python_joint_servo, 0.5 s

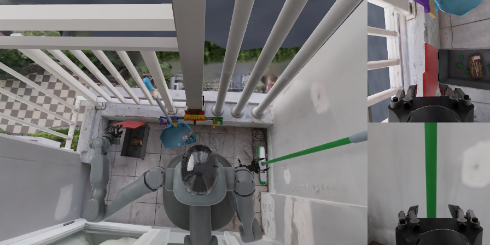R joints -111 79 23 118 18 23 77, 131 -479 294, 31 -92 -25, -95 -32 0, 62. L joints 141 -34 -104 -112 11 -15 50, 330 549 416, 55 -6 -83, -83 8 -56, 44. Camera -11 6 1834, 26 7 -96, 4 -100 -7
right.servo_j([-1.940, 1.386, 0.402, 2.055, 0.311, 0.408, 1.336])
right.gripper.move(0.062)
left.servo_j([2.456, -0.591, -1.812, -1.953, 0.187, -0.255, 0.870])
left.gripper.move(0.044)

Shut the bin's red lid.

left.servo_j([2.465, -0.810, -1.683, -1.972, 0.348, -0.410, 0.654])
